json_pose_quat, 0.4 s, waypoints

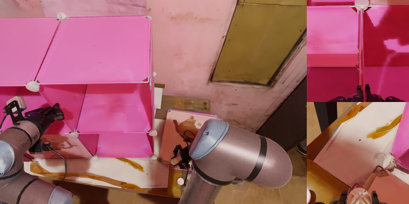R 398 -122 75, -13 47 -87, 88 46 12, 37. L 405 371 581, 81 11 -57, -13 99 0, 6. Camera 85 -34 1187, 53 6 -84, 11 -99 0
{"right": {"position": [0.398, -0.122, 0.075], "rotation": [0.180, -0.489, -0.836, -0.175], "gripper": 0.037}, "left": {"position": [0.405, 0.371, 0.581], "rotation": [0.463, -0.055, 0.884, 0.031], "gripper": 0.006}}

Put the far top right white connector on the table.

{"right": {"position": [0.304, -0.108, 0.063], "rotation": [0.232, -0.516, -0.811, -0.148], "gripper": 0.000}, "left": {"position": [0.406, 0.371, 0.581], "rotation": [0.461, -0.054, 0.886, 0.028], "gripper": 0.000}}
